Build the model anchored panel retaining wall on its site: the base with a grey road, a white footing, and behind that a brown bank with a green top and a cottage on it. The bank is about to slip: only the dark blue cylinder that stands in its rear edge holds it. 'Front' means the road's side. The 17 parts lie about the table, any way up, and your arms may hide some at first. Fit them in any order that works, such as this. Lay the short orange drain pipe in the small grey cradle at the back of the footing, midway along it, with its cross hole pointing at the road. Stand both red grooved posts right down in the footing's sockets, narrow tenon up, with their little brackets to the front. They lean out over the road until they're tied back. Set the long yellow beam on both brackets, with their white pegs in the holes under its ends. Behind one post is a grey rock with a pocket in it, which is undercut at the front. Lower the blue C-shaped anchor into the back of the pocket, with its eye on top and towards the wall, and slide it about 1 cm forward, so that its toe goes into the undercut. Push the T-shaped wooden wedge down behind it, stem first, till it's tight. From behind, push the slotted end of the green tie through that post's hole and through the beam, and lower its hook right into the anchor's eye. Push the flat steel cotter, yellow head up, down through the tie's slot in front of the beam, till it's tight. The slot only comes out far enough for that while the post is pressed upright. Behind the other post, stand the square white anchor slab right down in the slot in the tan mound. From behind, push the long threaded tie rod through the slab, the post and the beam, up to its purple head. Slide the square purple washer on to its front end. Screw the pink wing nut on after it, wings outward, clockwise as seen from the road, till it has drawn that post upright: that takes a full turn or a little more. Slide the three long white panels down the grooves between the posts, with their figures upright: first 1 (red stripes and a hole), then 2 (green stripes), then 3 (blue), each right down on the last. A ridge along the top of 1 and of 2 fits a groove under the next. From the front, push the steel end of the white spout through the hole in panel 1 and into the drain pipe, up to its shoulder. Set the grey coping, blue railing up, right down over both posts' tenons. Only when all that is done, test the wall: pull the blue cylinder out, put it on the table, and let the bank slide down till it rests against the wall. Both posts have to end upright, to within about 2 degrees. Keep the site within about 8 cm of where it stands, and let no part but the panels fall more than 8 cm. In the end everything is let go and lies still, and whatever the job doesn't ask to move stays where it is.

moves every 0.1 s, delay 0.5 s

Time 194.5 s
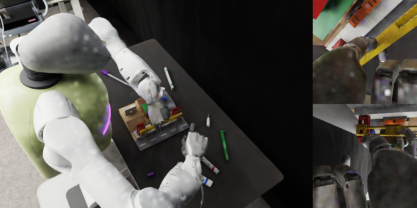C553 R537719376506565575447566447037e492654279 L503733396519596520546509412009e439652463

L498501502499499500493
L498501502e503483499
L499502503e505478497
L500500503500500499493
L499502501
L500503500e504488495
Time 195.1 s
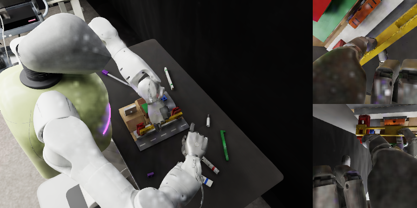C553 R537719376506565575447566447037e492654279 L503734397520596520546509412009e439651463

L500504500e506485493
L501502501
L500503501
L500503500
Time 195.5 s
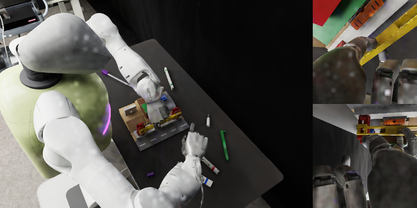C553 R537719376506565575447566447037e492654279 L503734397520596519547508412009e440646463

L500504500e503494496
L500504500e504493495
hold
L500502500
